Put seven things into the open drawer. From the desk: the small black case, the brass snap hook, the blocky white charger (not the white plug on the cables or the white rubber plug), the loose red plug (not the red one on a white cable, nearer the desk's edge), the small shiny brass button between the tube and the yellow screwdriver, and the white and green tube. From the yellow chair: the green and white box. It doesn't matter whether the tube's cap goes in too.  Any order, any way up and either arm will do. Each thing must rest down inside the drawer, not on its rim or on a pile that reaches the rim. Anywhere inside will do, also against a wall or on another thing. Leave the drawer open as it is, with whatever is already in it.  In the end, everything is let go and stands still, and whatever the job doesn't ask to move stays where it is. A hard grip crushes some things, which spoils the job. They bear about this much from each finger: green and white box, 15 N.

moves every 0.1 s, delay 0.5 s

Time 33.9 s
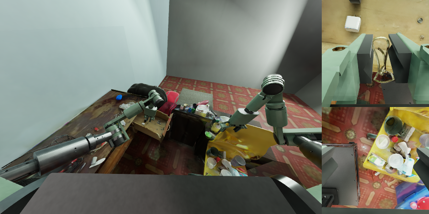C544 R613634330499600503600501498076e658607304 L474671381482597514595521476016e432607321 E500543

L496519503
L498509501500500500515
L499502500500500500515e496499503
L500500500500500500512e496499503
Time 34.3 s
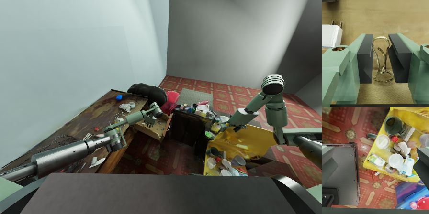C544 R613634330499600503600501498076e658607304 L471694383480597516591525468016e431611318 E500543

hold
hold
hold
hold
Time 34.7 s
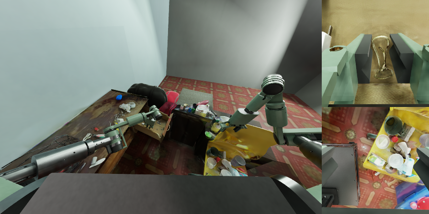C544 R613634330499600503600501498076e658607304 L470701384480597516591525467022e432612317 E500543

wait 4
L502491499
L504481497
L506464495
L508450493
L505442493499510499505
L501439493497519499505
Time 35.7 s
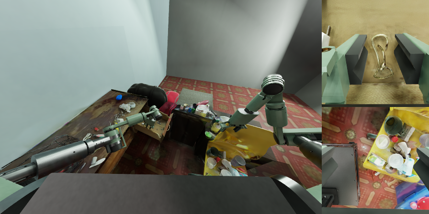C544 R613634330499600503600501498076e658607304 L470700384480597516591525467028e431611318 E500543

L497438494497521500505e482483520
L497437494497522500500e484479522
L486441492496522500500
L476444489496522500500
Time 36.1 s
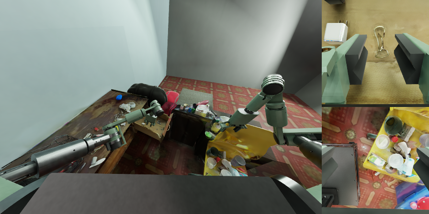C544 R613634330499600503600501498076e658607304 L473683381481597516590524464029e429609321 E500543

L459461486497522500505
L448475484497522500505
L441489482496521500506
L439497482496522500500e448517489
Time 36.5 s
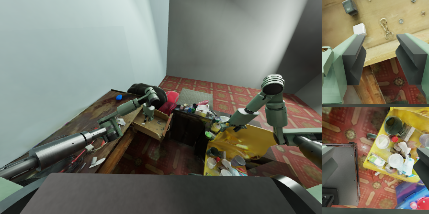C544 R613634330499600503600501498076e658607304 L472656378486598517573521435032e421604328 E500543

L437500482496521500505e448516485
L439500481496521500500
L438500481496521500500
L439500481496521500500
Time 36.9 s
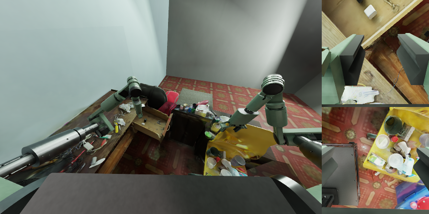C544 R613634330499600503600501498076e658607304 L454641372492599515545517412034e404602332 E500543

L438499481496521500505
L438499481496521500505
L438499481496521500505e450497470
L438499481496521500500e453496468
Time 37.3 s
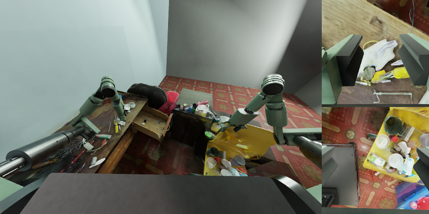C544 R613634330499600503600501498076e658607304 L427640364497599511512511401037e380607327 E500543

L441502481496520500500
L442504482497519501500
L464512489498511501500
L484521495e494511480
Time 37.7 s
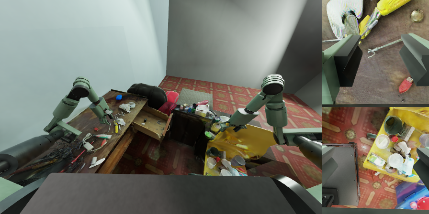C544 R613634330499600503600501498076e658607304 L400640357500600506477505403040e355605318 E500543

L495514498e501511489
L499504499
hold
hold
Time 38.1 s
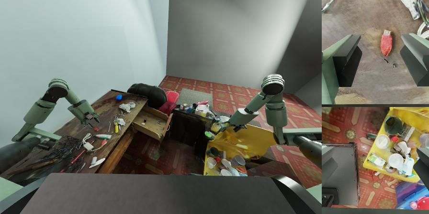C544 R613634330499600503600501498076e658607304 L377641350500600501449501414041e337603305 E500543

Le490489498
Le480478496
Le478473496
Le478470496
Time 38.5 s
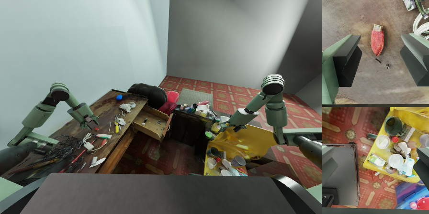C544 R613634330499600503600501498076e658607304 L374646349500600500448500415041e334604300 E500543

Le477466496
L500500498
L499501497
L501501498
hold
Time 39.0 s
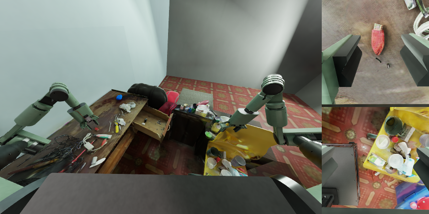C544 R613634330499600503600501498076e658607304 L374646349500600500448500415041e329598300 E500543

hold
hold
hold
hold
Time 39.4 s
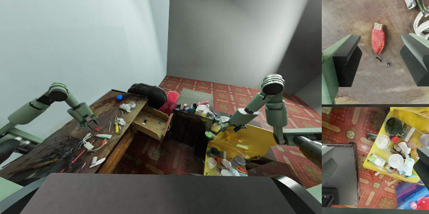C544 R613634330499600503600501498076e658607304 L374645349500600500448500415041e325593299 E500543

hold
hold
hold
L499508502500500499496
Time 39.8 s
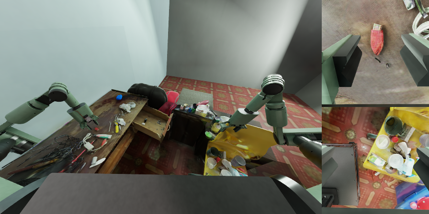C544 R613634330499600503600501498076e658607304 L374645349500600500448500415041e324591299 E500543

L498515504
L498519503499501500495
L499522502
L500518501
L500514499
L500508499500500500495
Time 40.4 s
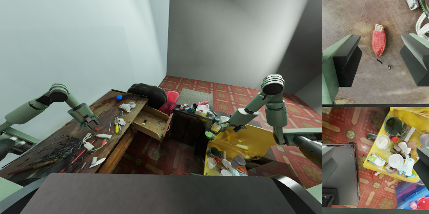C544 R613634330499600503600501498076e658607304 L374647350501600500448501415039e324591298 E500543

L500502500500500500495
L500500500500500500494
L500500500500500500494
L500500500500500500495
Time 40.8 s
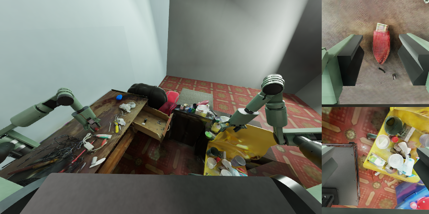C544 R613634330499600503600501498076e658607304 L374655351501600500447500415036e324593297 E500543

L500500500500500500494
L500500500500500500494
L500500500500500500495
L500500500500500500494
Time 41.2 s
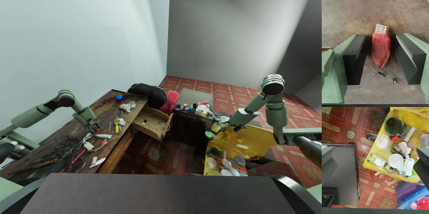C544 R613634330499600503600501498076e658607304 L374657350501600499447500415029e324594296 E500543

L500500500500500500494
L500500500500500500494
L500500500500500500494
L500500500500500500495
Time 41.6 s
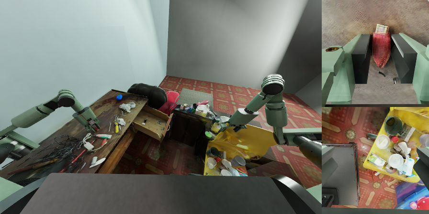C544 R613634330499600503600501498076e658607304 L374656350501600500447500415021e324594296 E500543

L500500500500500500495
L500491500500500500507
L500482500
L500471501
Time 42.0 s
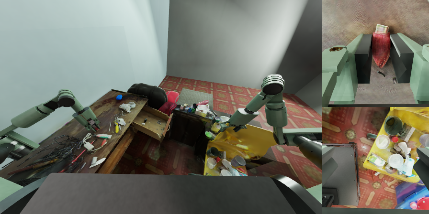C544 R613634330499600503600501498076e658607304 L374656350501600500447500415018e324594296 E500543

L500464501
L500472501
L500483501
L500493500
hold
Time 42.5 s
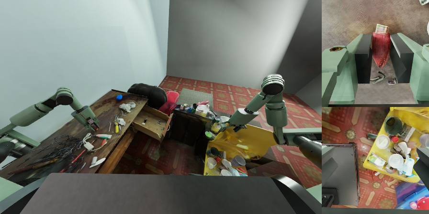C544 R613634330499600503600501498076e658607304 L374652350501600499447500415018e324592298 E500543

hold
hold
L509499506501496500500
L518499511502493499500
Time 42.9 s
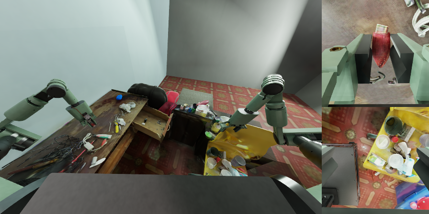C544 R613634330499600503600501498076e658607304 L374642350501600499447500415018e324589301 E500543

L534499520503488498500
L546498527503483498500
L553497530504482498500
L556497532504480498500
L557497533504480497500
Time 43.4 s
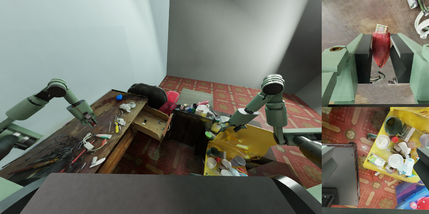C544 R613634330499600503600501498076e658607304 L376641352501600500451501413018e327589304 E500543

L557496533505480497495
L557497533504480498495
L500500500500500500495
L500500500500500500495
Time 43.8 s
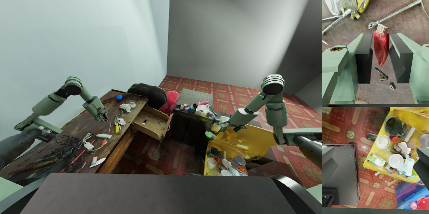C544 R613634330499600503600501498076e658607304 L396641363503600506477506403016e341594316 E500543

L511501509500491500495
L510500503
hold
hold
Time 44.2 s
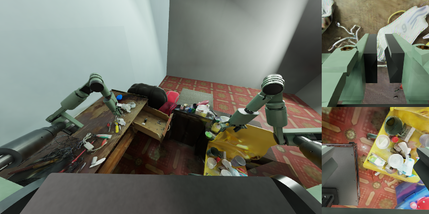C544 R613634330499600503600501498076e658607304 L417640374504599512502512401008e360596328 E500543

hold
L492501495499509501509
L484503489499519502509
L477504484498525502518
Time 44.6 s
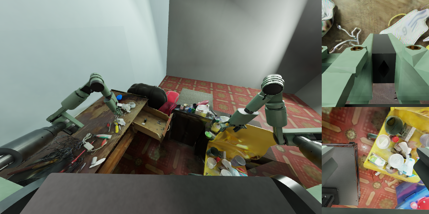C544 R613634330499600503600501498076e658608304 L418640375504599512507511401000e360596328 E500543

L474505481497529503513
L472506481497530503520
L472506481497531503514
L472505481497530503520
L472505481496530503514
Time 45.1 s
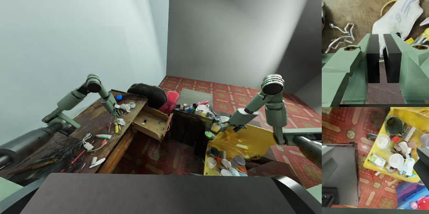C544 R613634330499600503600501498076e658608304 L413641372503599510486510402007e355595326 E500543

L479504486497522502514
L487503490499513501508
L494502495500506501505
L498501499
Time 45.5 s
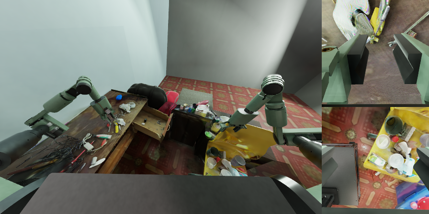C544 R613634330499600503600501498076e658608304 L401643364502600504441504420029e344592320 E500543

hold
hold
L500501500500488500505
L499502501500475500505
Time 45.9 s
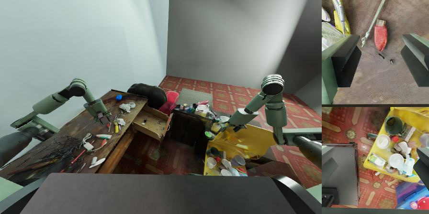C544 R613634330499600503600501498076e658608304 L393645359500600500420500440042e337590316 E500543

L498502501499473500507
L498502501499473500506
L499503501500472500508
L499503501500472500506
L499502501500473500507
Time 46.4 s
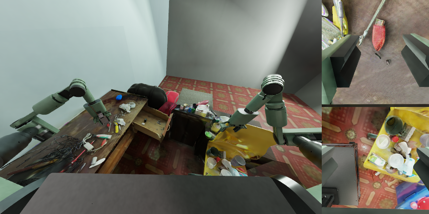C544 R613634330499600503600501498076e658608304 L393645359500600500429500430044e337590315 E500543

L499502501500473500506
L499503501500473500507
L499503500500473500506
L498503500500473500507
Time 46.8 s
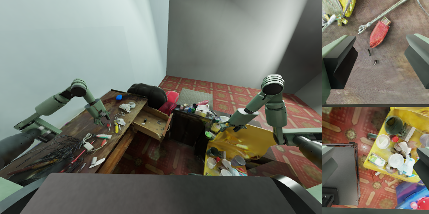C544 R613634330499600503600501498076e658608304 L392646359500600500466500406050e339593315 E500543

L498503501500473500506
L499501501500485500505
hold
hold
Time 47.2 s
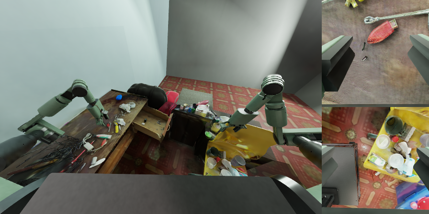C544 R613634330499600503600501498076e658608304 L392647360500600500509500400056e341596314 E500543

hold
L501501500
L500502500
L500503500
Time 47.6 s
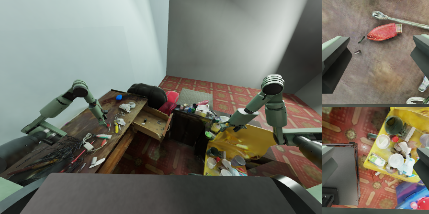C544 R613634330499600503600501498076e658608304 L391648360500600500538500407060e342599314 E500543

L500503500
L500502500
L500502500
L500503500
L501503500
L501502499
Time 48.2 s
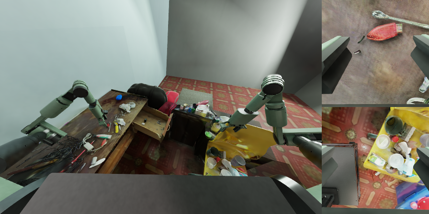C544 R613634330499600503600501498076e658608304 L391648360500600500538500408060e342599314 E500543

L500502499
L500502500
L500503500
L500503500
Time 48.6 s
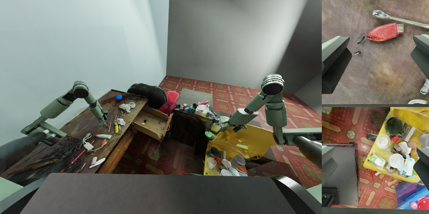C544 R613634330499600503600501498076e658608304 L391649360500600500538500408060e342599313 E500543

L501502500
L501502500
L500503500
L500503500
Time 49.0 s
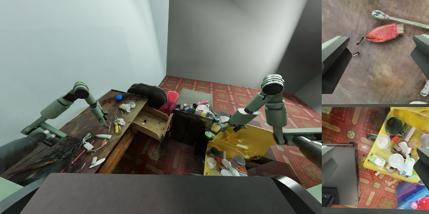C544 R613634330499600503600501498076e658608304 L391650360500600500538500408060e342600313 E500543

L500502500
L500502500
L500503500
L500503500
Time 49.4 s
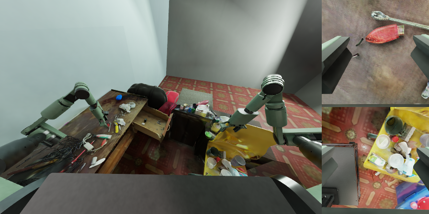C544 R613634330499600503600501498076e658608304 L391651360500600500538500408060e342600312 E500543

hold
L501502500
L501503500
L500503500
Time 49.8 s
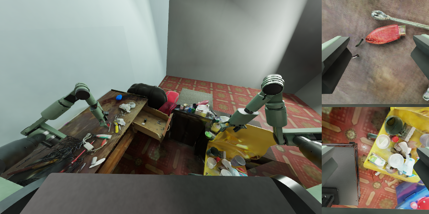C544 R613634330499600503600501498076e658608304 L391652360500600500538500408060e342600312 E500543

L500502500
L500502500
L500503499
L501503499
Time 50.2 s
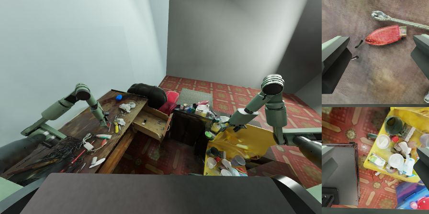C544 R613634330499600503600501498076e658608304 L391653360500600500538500408060e342601312 E500543

L500502500
L500502500
L500503500
L500503500
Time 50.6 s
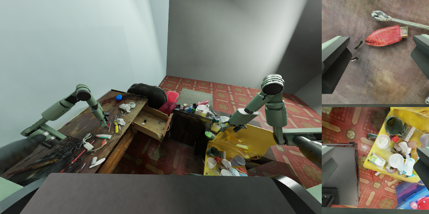C544 R613634330499600503600501498076e658608304 L391654360500600500538500408060e342601311 E500543

hold
L501502500
L501503500
L500502500
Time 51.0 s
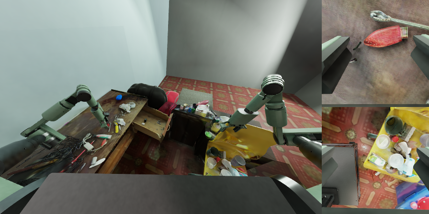C544 R613634330499600503600501498076e658608304 L391655360500600500538500408060e342602311 E500543

L500502500
L500503500
L500503500
L500502500
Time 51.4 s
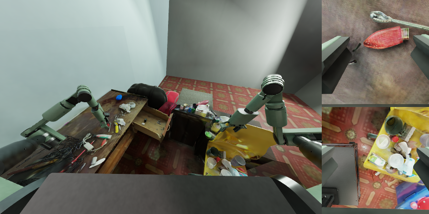C544 R613634330499600503600501498076e658608304 L391656360500600500538500408060e342602310 E500543

L500501500500500499495
L501500500500500499495
L500500500500500500495
L500501500500500500493
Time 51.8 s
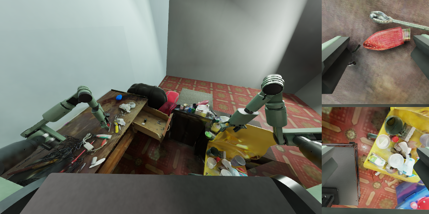C544 R613634330499600503600501498076e658608304 L391657360500600500538500408060e342602310 E500543

L500500500500500500493
L500500500500500500493
L500500500500500500493
L500500500500500500493
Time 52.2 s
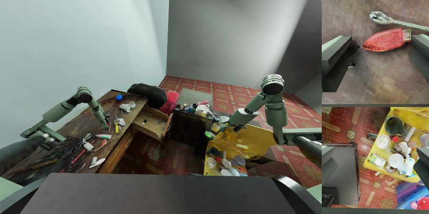C544 R613634330499600503600501498076e658608304 L391658360500600500538500407056e342603310 E500543

L500500500500500500493
L500500499500500500493
L500500499500500500495
L500500500500500500493
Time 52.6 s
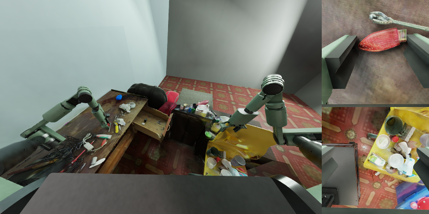C544 R613634330499600503600501498076e658608304 L391657360500600500538500407047e342603310 E500543

L500500500500500500506
hold
hold
hold
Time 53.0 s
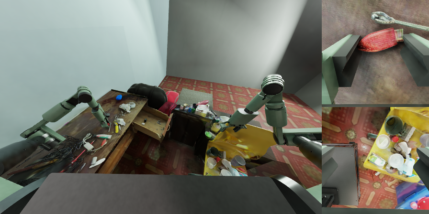C544 R613634330499600503600501498076e658608304 L391657360500600500538500407041e341602310 E500543

hold
hold
L500491500
L500481500
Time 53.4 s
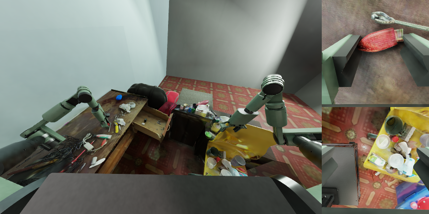C544 R613634330499600503600501498076e658608304 L391657360500600500538500407041e341602310 E500543

L501470501
L500461501
L500470501
L500483502
L500492501
L500498501
hold
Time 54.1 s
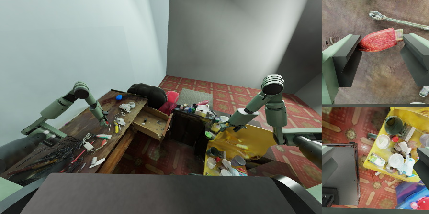C544 R613634330499600503600501498076e658608304 L391650360500600499538499407041e342600313 E500543

hold
L508499505501498500500
L517498510501496500500
L532498519503494500500
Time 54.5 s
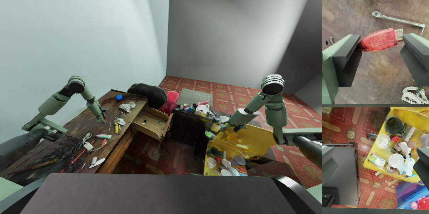C544 R613634330499600503600501498076e658608304 L391642360500600499538499407041e343596316 E500543

L545497527504491500500
L552496530504490500500
L555496532505490500500
L556496532505490500500
L555496531505490501500
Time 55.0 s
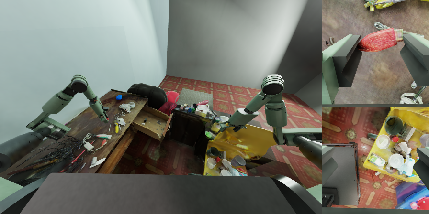C544 R613634330499600503600501498076e658608304 L396641363500600501542501409041e348596320 E500543

L556497529505490501500
L558497527505490500500
L559498524505489500500
L561498522505489500500
